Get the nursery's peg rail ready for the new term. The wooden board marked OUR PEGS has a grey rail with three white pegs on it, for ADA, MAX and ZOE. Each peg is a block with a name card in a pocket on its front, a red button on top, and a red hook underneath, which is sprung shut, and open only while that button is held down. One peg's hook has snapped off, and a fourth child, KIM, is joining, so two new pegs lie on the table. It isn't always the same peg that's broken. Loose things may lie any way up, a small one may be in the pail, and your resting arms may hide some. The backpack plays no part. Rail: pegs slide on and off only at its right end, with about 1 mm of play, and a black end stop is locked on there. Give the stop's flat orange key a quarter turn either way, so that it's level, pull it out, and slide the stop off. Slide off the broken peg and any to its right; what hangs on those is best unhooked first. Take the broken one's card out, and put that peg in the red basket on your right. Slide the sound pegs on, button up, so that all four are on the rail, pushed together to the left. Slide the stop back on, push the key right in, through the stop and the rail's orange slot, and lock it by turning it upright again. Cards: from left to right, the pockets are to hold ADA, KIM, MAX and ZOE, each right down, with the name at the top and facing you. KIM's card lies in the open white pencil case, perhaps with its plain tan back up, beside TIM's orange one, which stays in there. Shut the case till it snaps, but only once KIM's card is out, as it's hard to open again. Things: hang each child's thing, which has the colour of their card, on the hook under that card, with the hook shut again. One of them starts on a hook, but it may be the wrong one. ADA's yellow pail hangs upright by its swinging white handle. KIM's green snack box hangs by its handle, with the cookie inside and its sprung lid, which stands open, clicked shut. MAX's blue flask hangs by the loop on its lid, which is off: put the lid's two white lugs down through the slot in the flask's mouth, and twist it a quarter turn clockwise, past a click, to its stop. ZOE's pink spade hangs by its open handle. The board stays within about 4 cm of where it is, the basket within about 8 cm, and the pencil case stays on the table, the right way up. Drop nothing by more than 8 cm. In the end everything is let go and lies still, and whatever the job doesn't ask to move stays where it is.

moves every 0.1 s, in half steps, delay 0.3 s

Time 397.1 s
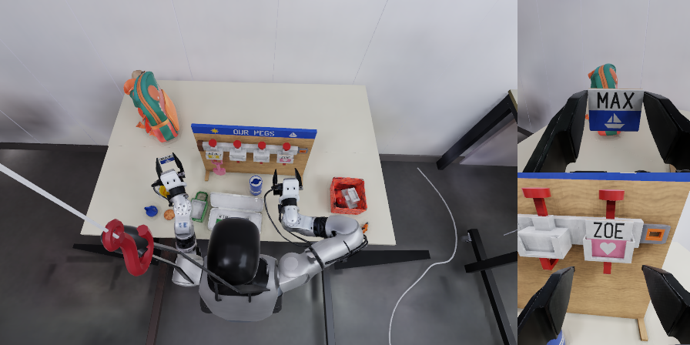C563 R524715362490504599599497510060e563692301 L422700369462477590592499539047e441743296

R533564444476478481500
R534556455479486484500
R533558453477484484500
R540562448474482479500
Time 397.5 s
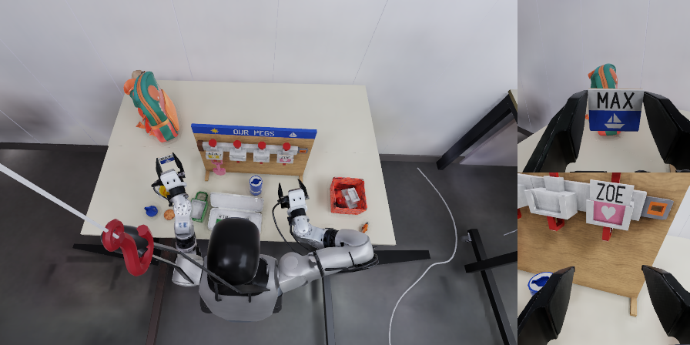C563 R529722354479515597596488523060e567689290 L422700369462477590592499539047e441743296

R539550458479490484500
R537550460477486484500
R540554456476482481500
R556558450471480476500
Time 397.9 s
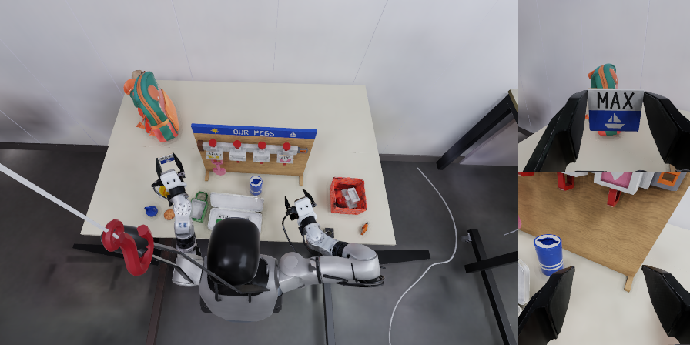C563 R532728348469525592591481536060e568687281 L422700369462477590592499539047e441743296

R554558450471478476500
R557552453471478476500
R554548456473478477500
R558546457473478477500
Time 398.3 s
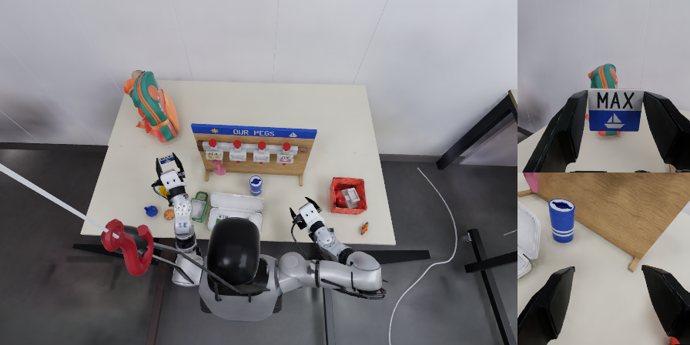C563 R537735341458539582581476553060e568685275 L422700369462477590592499539047e441743296

R558546457473480477500
R561542456473480475500
R561540456473480475500
R560538458475480475500
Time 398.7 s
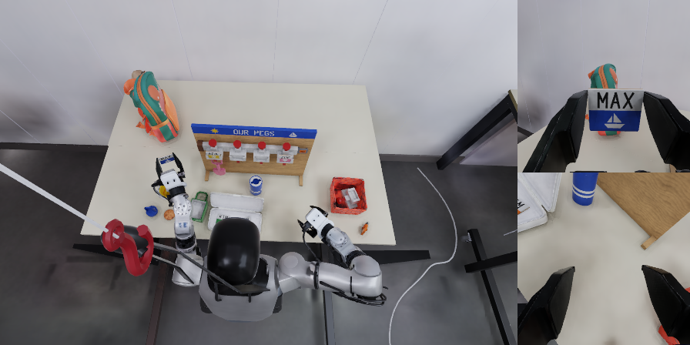C563 R543743333449558563563476574060e567683272 L422700369462477590592499539047e441743296

R559538461475480475500
R556530467477478476500
R557524471475478475500
R558518475477478476500
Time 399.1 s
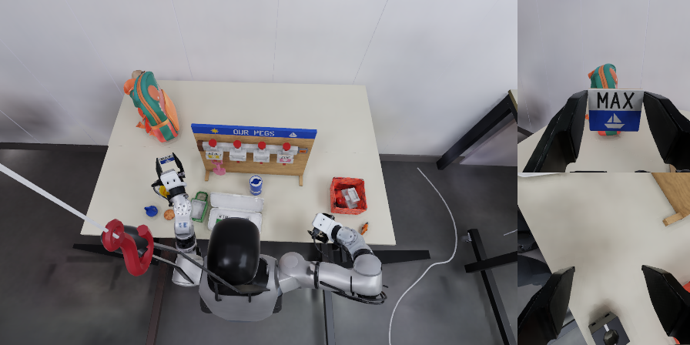C563 R551749326449574544544479587060e567684273 L422700369462477590592499539047e441743296

R557514479477480476500
R543510486486490484500
R539506491487492486500
R537504491487492486500
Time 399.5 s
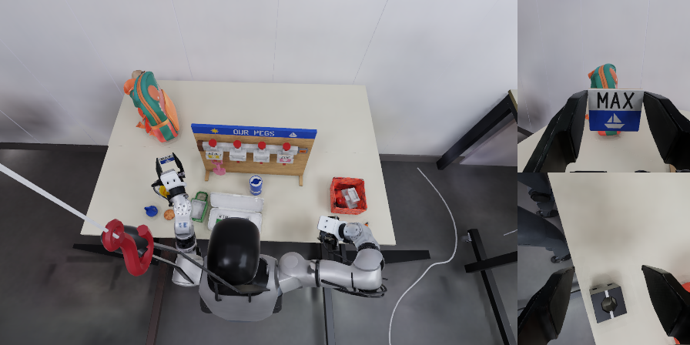C563 R557753323453585526526486595060e568685276 L422700369462477590592499539047e441743296

R539502491489490487500
R531502493494498490500
R526502496494498492500
R526500496494498492500
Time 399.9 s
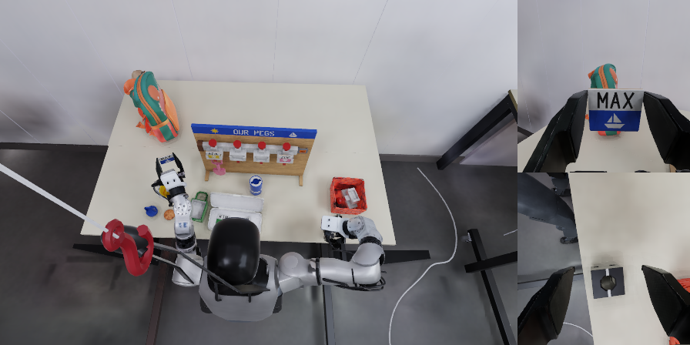C563 R563754321460591511512493599060e568686280 L422700369462477590592499539047e441743296

R530498497492496490500
R528498497492496490500
R527498499492496490500
R521500497495502495500
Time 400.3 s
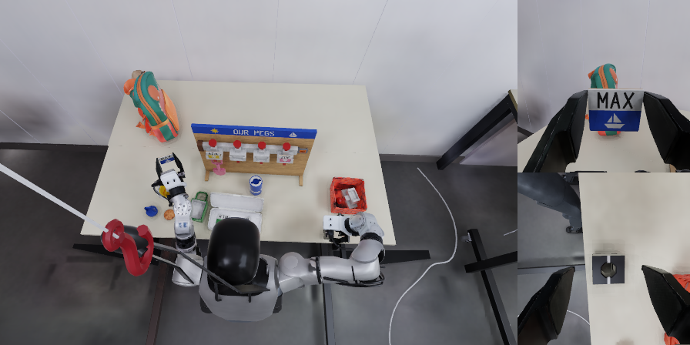C563 R566754321464593504505497600060e568687283 L422700369462477590592499539047e441743296

R515500498
R511500497502508500500
R509502498502508500500
R509502498502508500500
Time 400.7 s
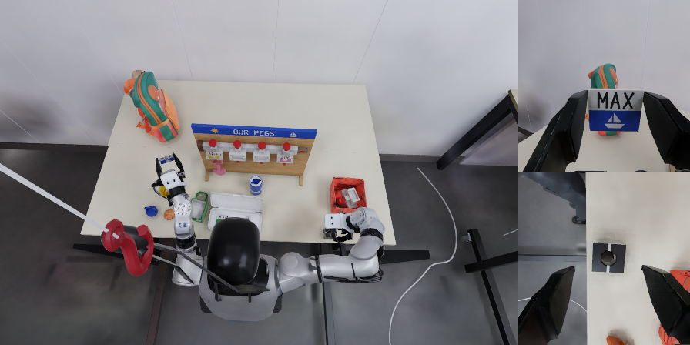C563 R568753321468595499500501600060e568687284 L422700369462477590592499539047e441743296

R509502498502508500500
R507502498502508500500
R505502497
R503500497
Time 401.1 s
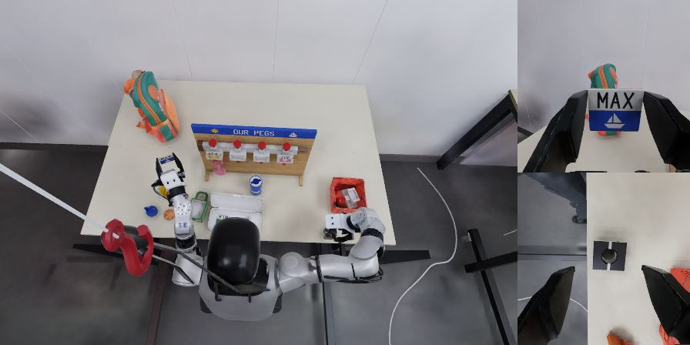C563 R568753321468595499501501600060e568687284 L422700369462477590592499539047e441743296

hold
hold
hold
hold
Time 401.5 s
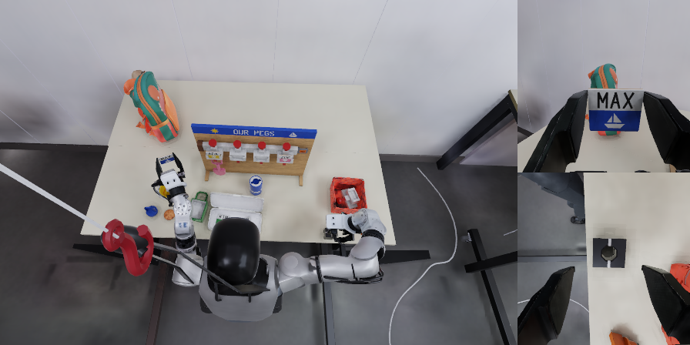C563 R569753320468595501504500600060e568687284 L422700369462477590592499539047e441743296

hold
R495518503
R491532504
R486538505500502502500
R491530504
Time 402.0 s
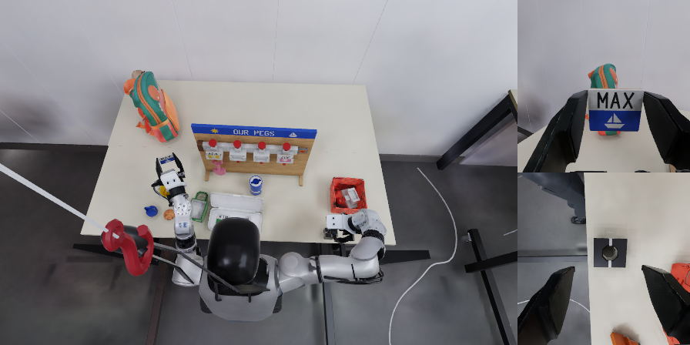C563 R569754321468595501504500600060e568687284 L422700369462477590592499539047e441743296

R491526502
R493520502
R493518502
R494518500
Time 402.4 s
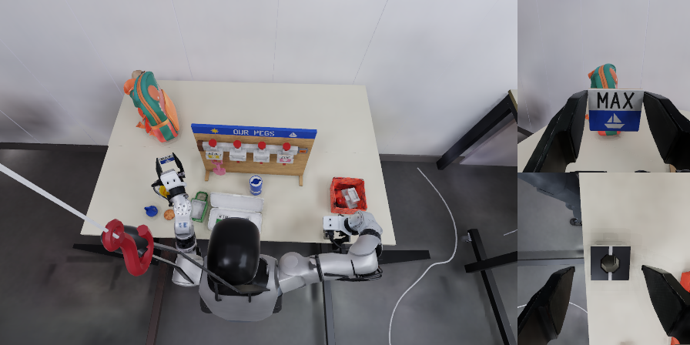C563 R567759321467594501505501600060e568689286 L422700369462477590592499539047e441743296

R494518500
R494518499
R496514499
R499508498
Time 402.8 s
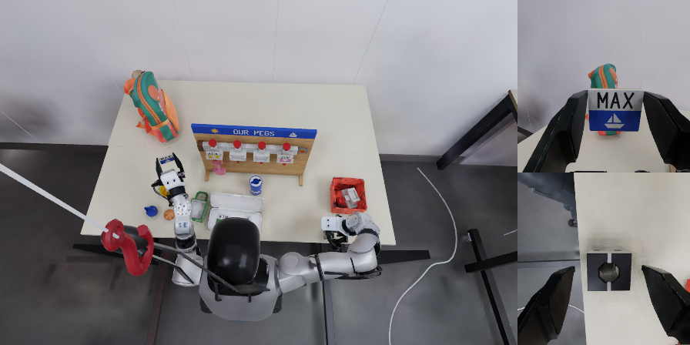C563 R566762321467594502506500600060e568690288 L422700369462477590592499539047e441743296

R500504498
R501502496499498498460
R501502496499498498460
R500502498498498500460
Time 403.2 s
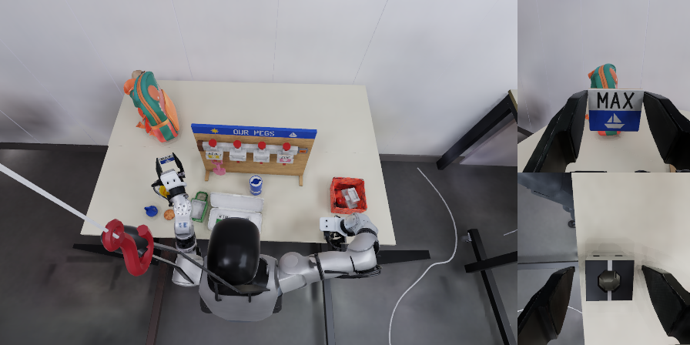C563 R565764322466594502506500600060e568690288 L422700369462477590592499539047e441743296

R502502499498498500465
R502500500500500500465
R502500500500500498465
hold
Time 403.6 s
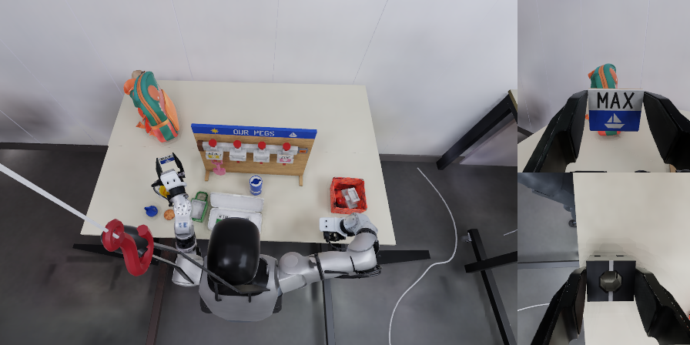C563 R565764321467594501505500600036e568690288 L422700369462477590592499539047e441743296

hold
hold
hold
R498466500504500499490
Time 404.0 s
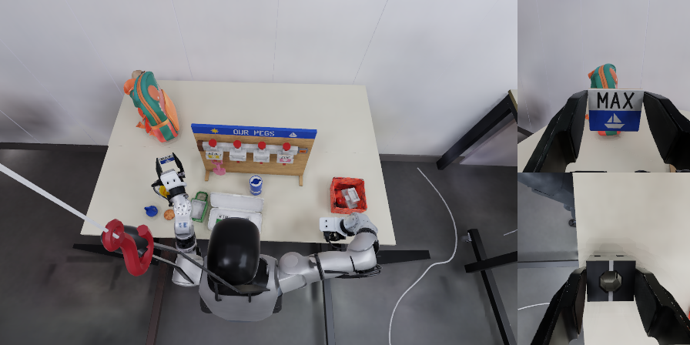C563 R565764321467594501505500600036e568690287 L422700369462477590592499539047e441743296

R496432501508500500490
R486442507525500500490
R474474514535496501490
R470490521541494500490
R469488531546494499490
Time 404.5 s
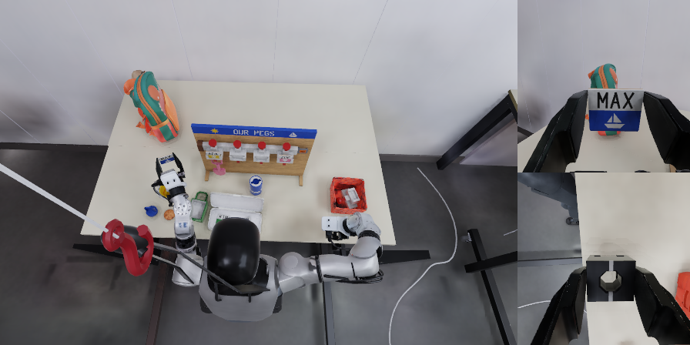C563 R566756322469595508507494600036e568687282 L422700369462477590592499539047e441743296

R470482536548494500490
R472480536546494499490
R471472542546494499490
R472464546546496499490
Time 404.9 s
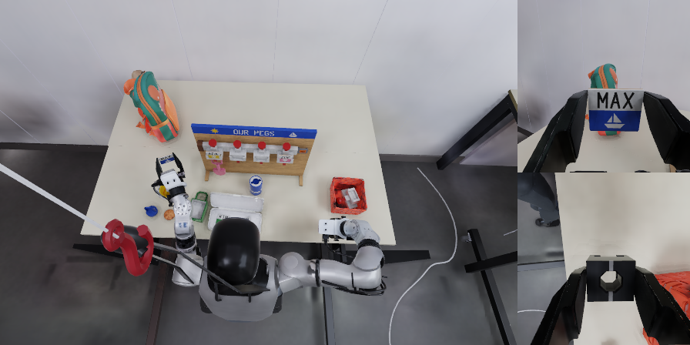C563 R563754325470591529506471596036e568685277 L422700369462477590592499539047e441743296

R474458555548496500490
R475454560548496500490
R475452560548496500490
R475452560546496499490
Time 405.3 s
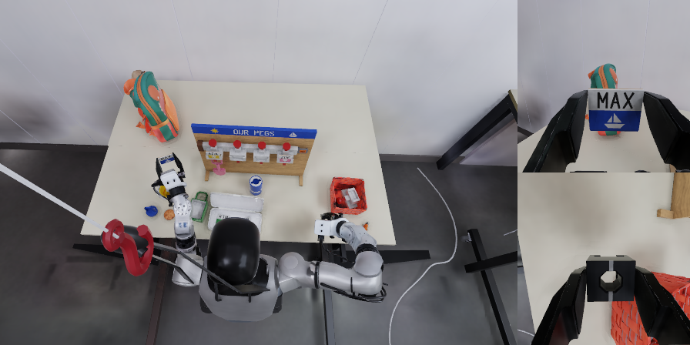C563 R560748334471578556504443582036e567684273 L422700369462477590592499539047e441743296

R475452560546496499490
R472450561548496500490
R474446563548496500490
R473440567548496498490
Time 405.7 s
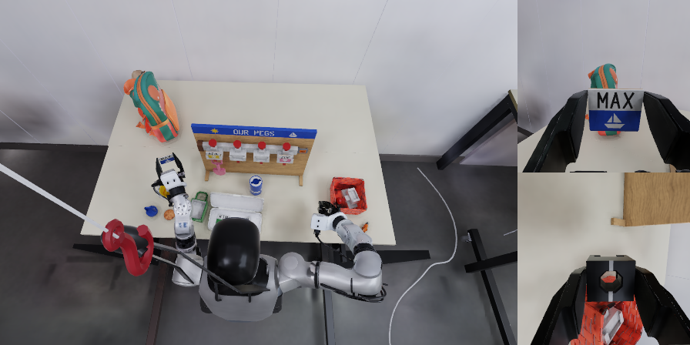C563 R557741343472563573503425566036e567684274 L422700369462477590592499539047e441743296

R475432574548498498490
R475426580548498498490
R478414587550498498490
R481408592549498500490
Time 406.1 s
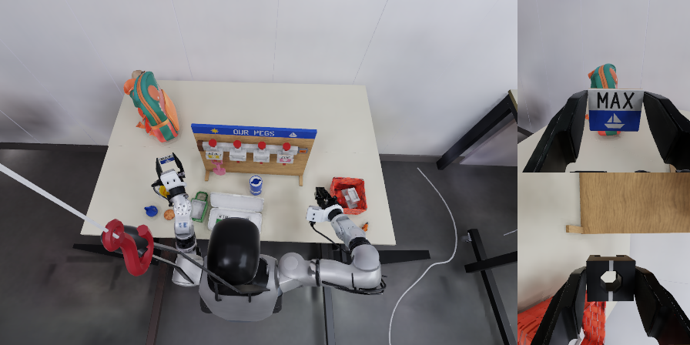C563 R554733353471541587501410543036e568685278 L422700369462477590592499539047e441743296

R486398597551500501490
R485392599551500501490
R491418568537500501490
R497448534520500503490e498510516
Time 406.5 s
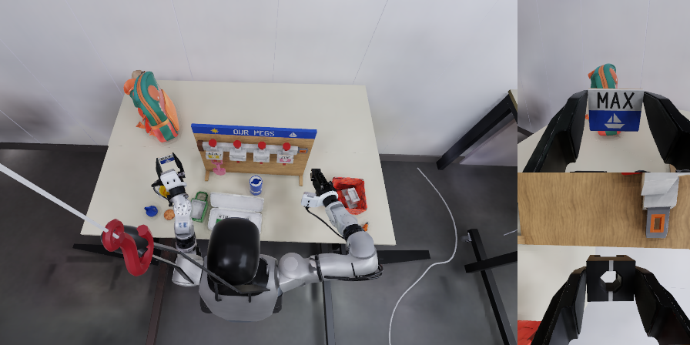C563 R549720370469515594498401515036e567687288 L422700369462477590592499539047e441743296

R499468510509500504490e502508499
R490474506507498504490
R490468508510498501490
R490476506508498502490
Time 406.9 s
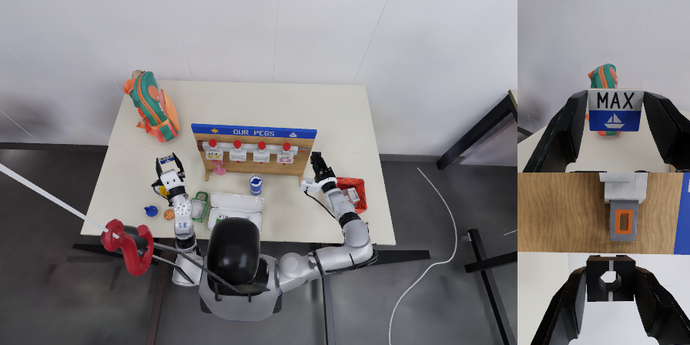C563 R549714377471504596498400504036e566688294 L422700369462477590592499539047e441743296

R493484502
R493490502
R496496501
hold
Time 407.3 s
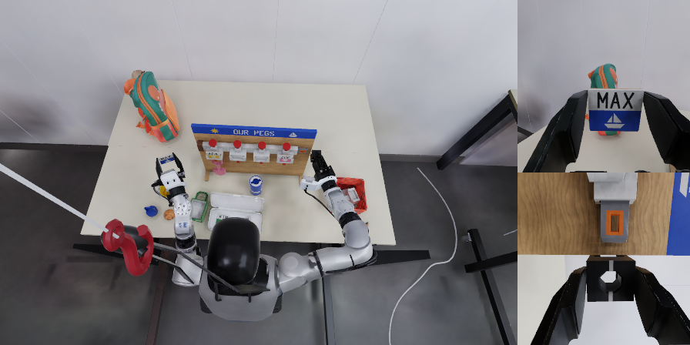C563 R548710378470500596499400500036e566689294 L422700369462477590592499539047e441743296

hold
hold
hold
R502500507
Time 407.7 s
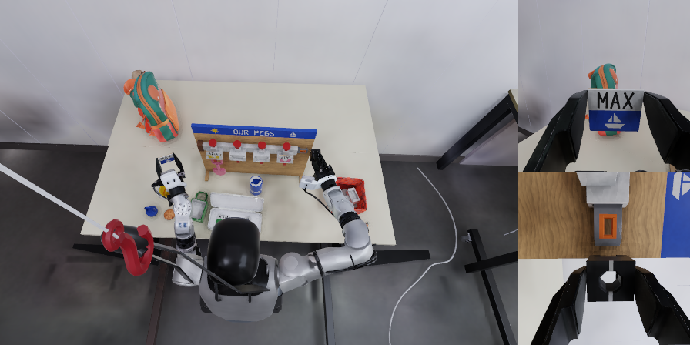C563 R548710378470499595499400499036e566689294 L422700369462477590592499539047e441743296

R505500512498502500490
R505500512
R500500506
R493496504
R487496503
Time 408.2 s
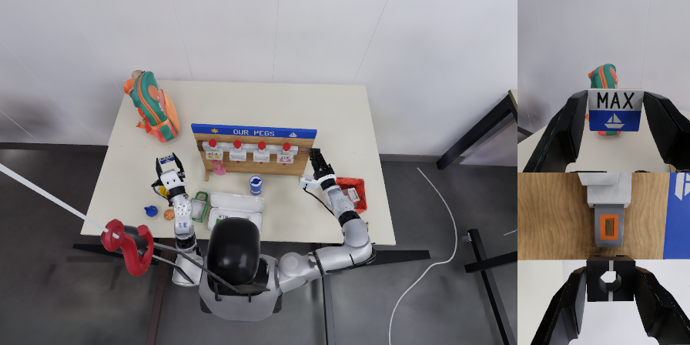C563 R548710379470500595498400500036e566689295 L422700369462477590592499539047e441743296

R487498503
R493498502
hold
hold
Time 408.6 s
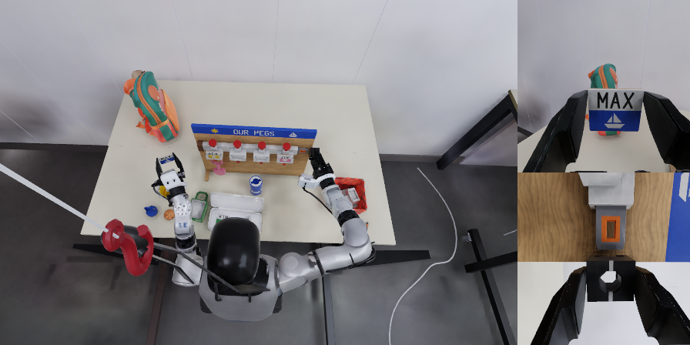C563 R546710380470500595498400500036e566689295 L422700369462477590592499539047e441743296

hold
hold
hold
hold
hold
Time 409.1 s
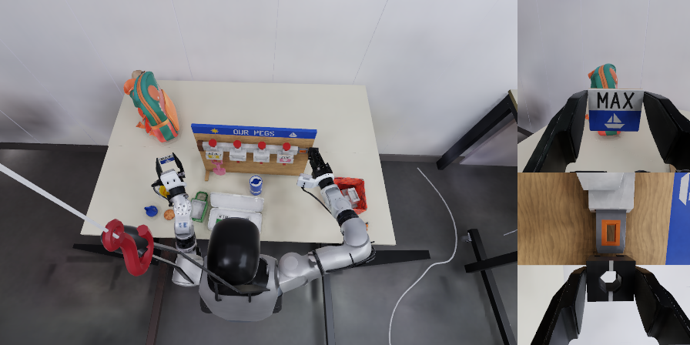C563 R546710380470500596498400500036e566689295 L422700369462477590592499539047e441743296

hold
R496498499
R492500500500502500490
R488500499
R487500501
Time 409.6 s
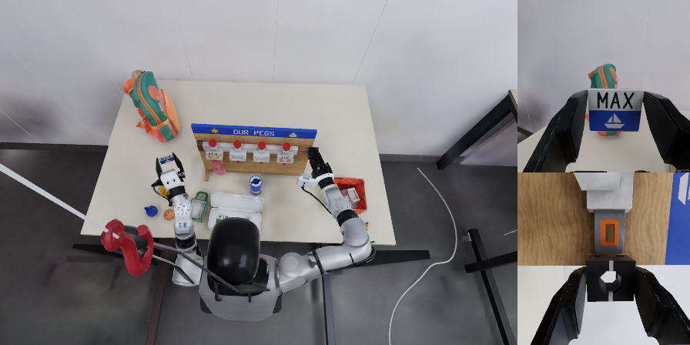C563 R546710380471500596499400500036e566689295 L422700369462477590592499539047e441743296

R485500500
R483500502
R487500501
R485500500
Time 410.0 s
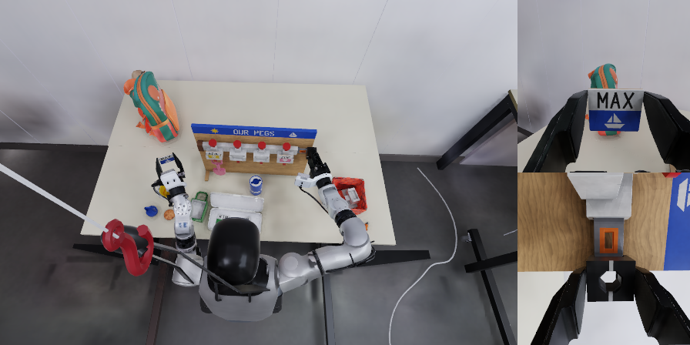C563 R544710380472500596499400500036e566689295 L422700369462477590592499539047e441743296

R485500500
R488500499
R485500500
R484500500
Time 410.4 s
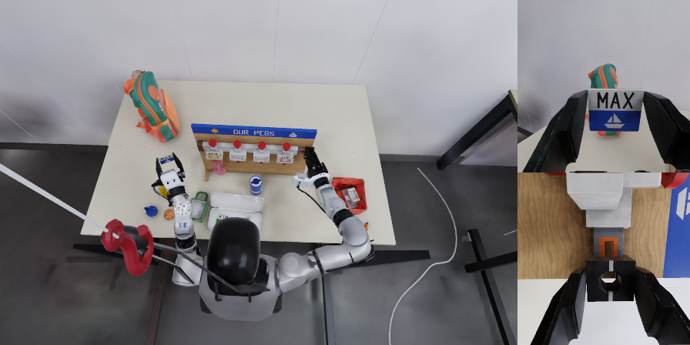C563 R542710380472500596499400500036e566689296 L422700369462477590592499539047e441743296

R489500501
R494500500
R496500499
hold
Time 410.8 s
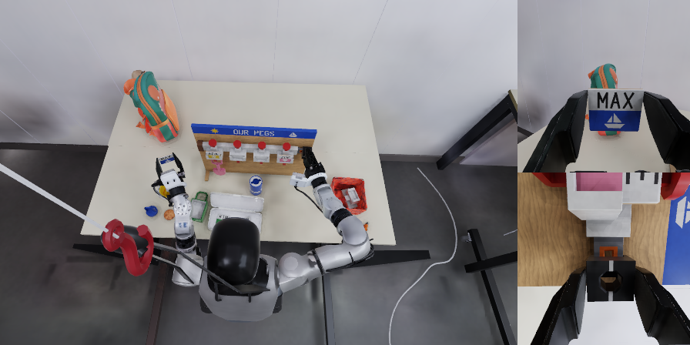C563 R540710380472500596499400500036e565689296 L422700369462477590592499539047e441743296

hold
R494498500
R488498499
R485498500
R484500500
R487498501
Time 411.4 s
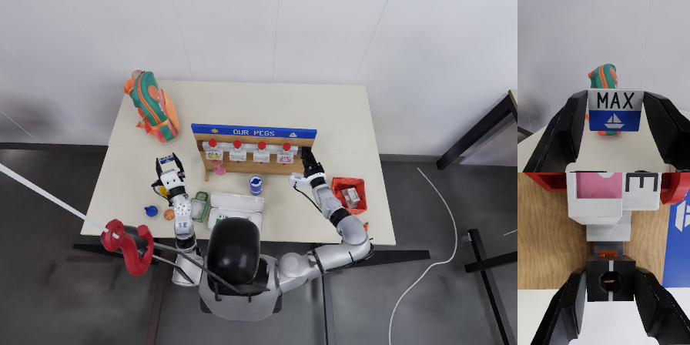C563 R540710380472500596499400500036e565689297 L422700369462477590592499539047e441743296

R496498501
hold
hold
hold
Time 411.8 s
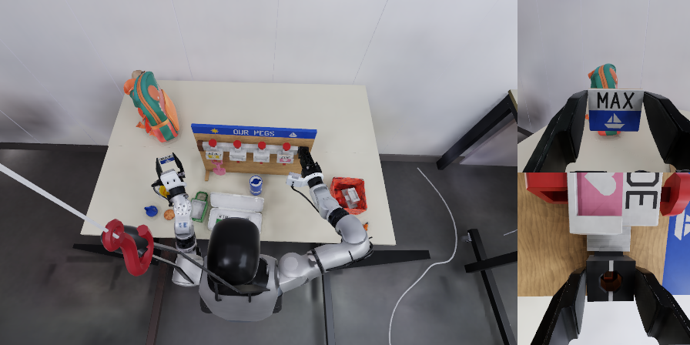C563 R538710380472500596498400500036e565689297 L422700369462477590592499539047e441743296

hold
hold
R498500500500498500517
R498500500500498500517
R498500500500498500515
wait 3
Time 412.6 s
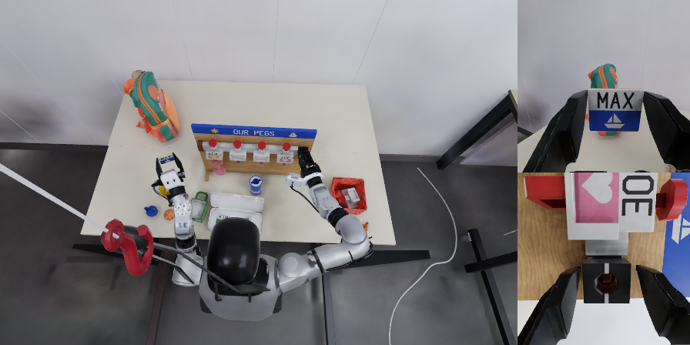C563 R537709380471500596499400500051e565689297 L422700369462477590592499539047e441743296

hold
R511504472
R519508443496502499500
R518512430
R515530434492500492479
R517546434490500483479
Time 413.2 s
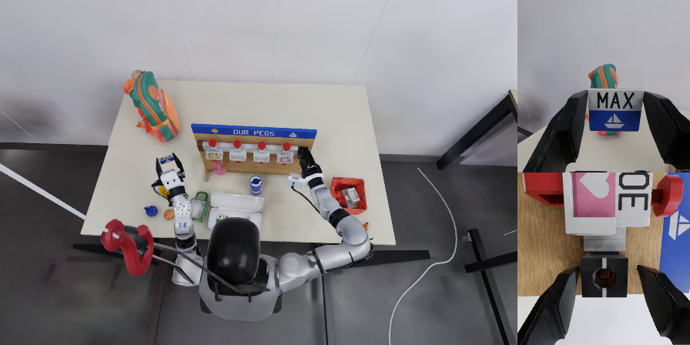C563 R540709377473499596499400499051e566688294 L422700369462477590592499539047e441743296

R521556433489500479488
R512544452489498485500
R516546454487500484500
R523552448486502480500
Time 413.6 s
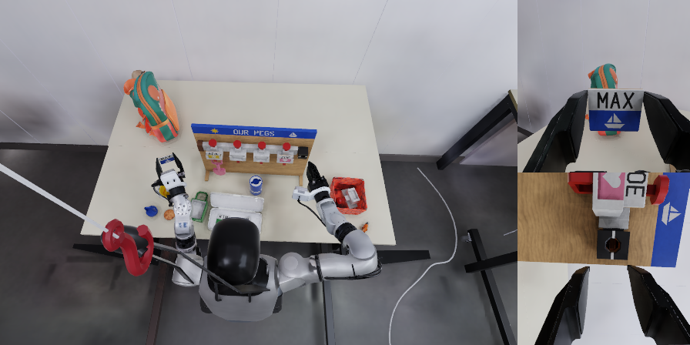C563 R544714365474505596491400503031e568686285 L422700369462477590592499539047e441743296

R530564438482502475500
R520546455488502481500
R520546455486502480500
R525554449485502478500
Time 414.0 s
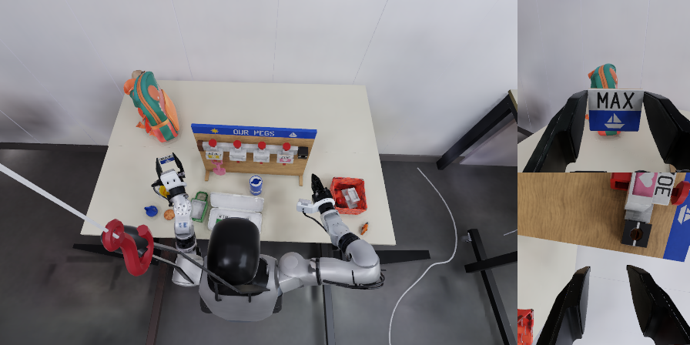C563 R547720359476513596482402508031e568685280 L422700369462477590592499539047e441743296

R534560440482504473500
R538560439481504470500
R540558438479504468500
R534550447482504473500
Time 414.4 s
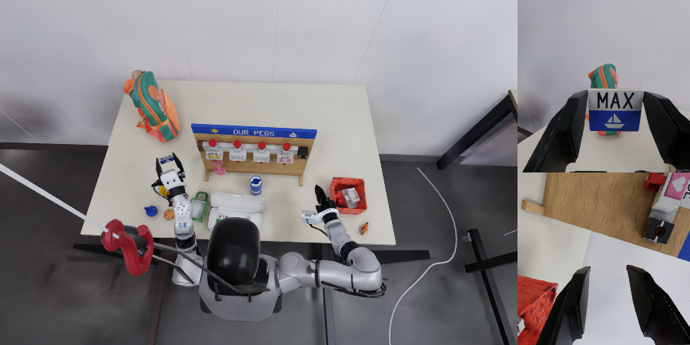C563 R553728350480524595467407516031e567684275 L422700369462477590592499539047e441743296

R536550447481504470500
R543554443477506467500
R537544452480506474500
R539542450480506472500
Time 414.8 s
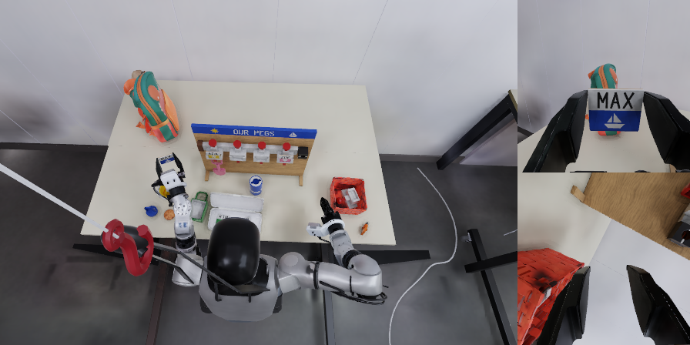C563 R558734343486533593453415523031e567682272 L422700369462477590592499539047e441743296

R545548445477506467500
R539542450480506472500
R542542449480506472500
R546548441479506468500
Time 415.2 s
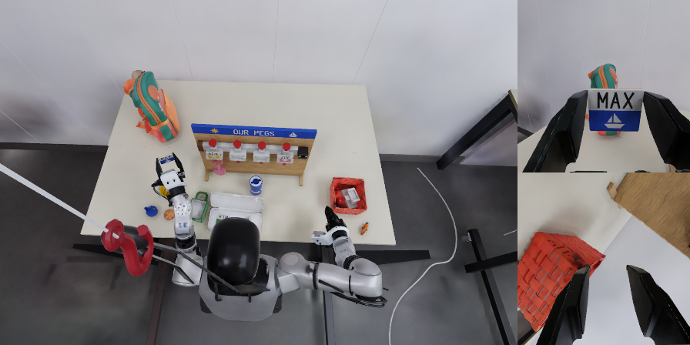C563 R565741335496545589438429533031e566682271 L422700369462477590592499539047e441743296

R538542450480506474500
R542538449481506470500
R551540445478508465500e506508518
R565542440473510458500
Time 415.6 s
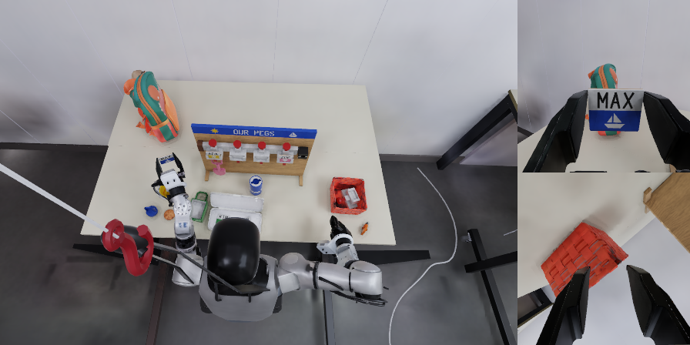C563 R571747329506551586428443539031e567682272 L422700369462477590592499539047e441743296

R562530452475508459500
R544510474487506470500
R539516467482506473500
R540516465480506472500
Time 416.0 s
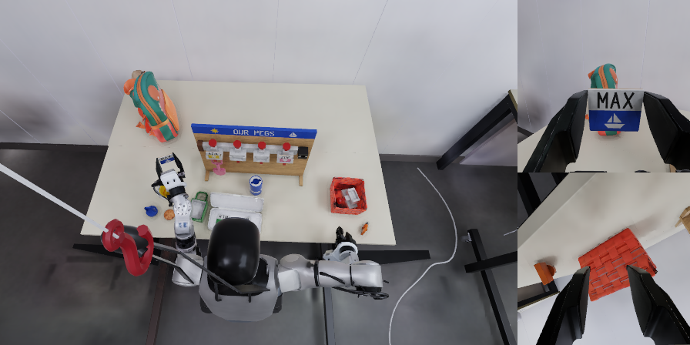C563 R580753323520558579420464547031e568684275 L422700369462477590592499539047e441743296

R543518461478506472500
R531514467484506482500
R526512470486506484500
R526510470486506484500
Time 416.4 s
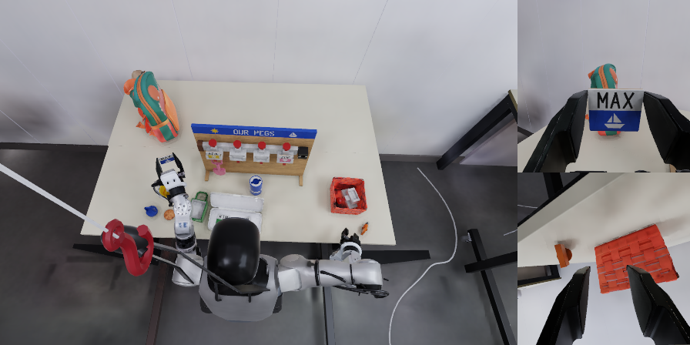C563 R586754321531559575416480550031e568685275 L422700369462477590592499539047e441743296

R526510470484504483500
R526510471485504486500
R524510471485504486500
R526510471485506486500
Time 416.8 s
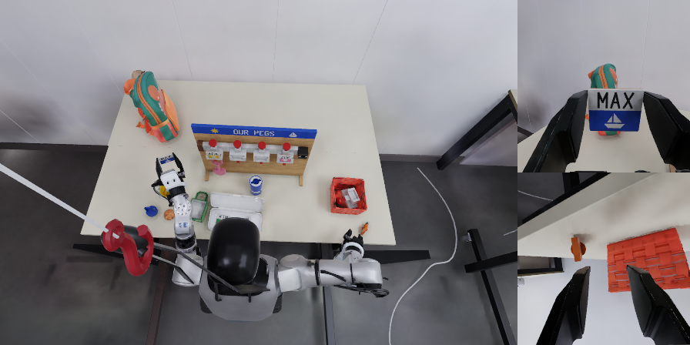C563 R589754321536559572415488552031e568685276 L422700369462477590592499539047e441743296

R519510474486504488500
R513510474489504493500
R508510475490502498500
R508510475492504498500
